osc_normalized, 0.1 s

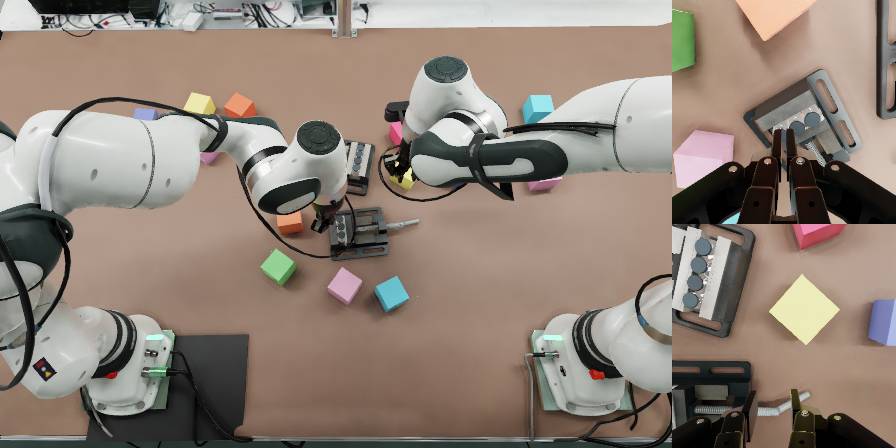R 376 -136 151, -4 4 -100, 13 -99 -4, 31. L 278 50 122, 0 -3 -100, 91 -42 1, 7. Camera -85 24 1035, 36 1 -93, 0 -100 -1

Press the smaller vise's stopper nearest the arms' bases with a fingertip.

[0.049, -0.074, 0.013, 0.000, 0.000, 0.000, 0.29, -0.027, -0.028, -0.066, 0.000, 0.007, -0.002, 0.86]
